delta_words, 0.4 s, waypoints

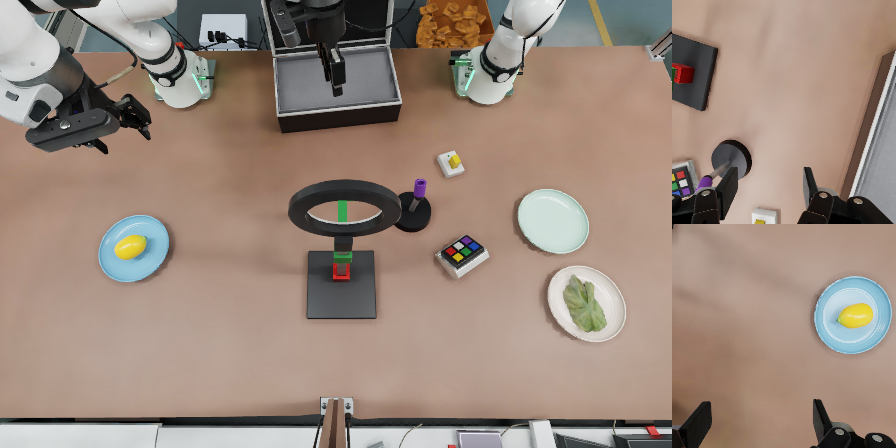R -436 577 378, 0 100 1, -93 1 -36, 85. L -13 597 540, 10 97 -22, -29 24 93, 58. Camera 943, -1 94 33, 100 1 0

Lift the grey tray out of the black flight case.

R right 0 close 1 L left 8 down 16 away 64 tipaway 6 cw 22 tipright 1 close 13
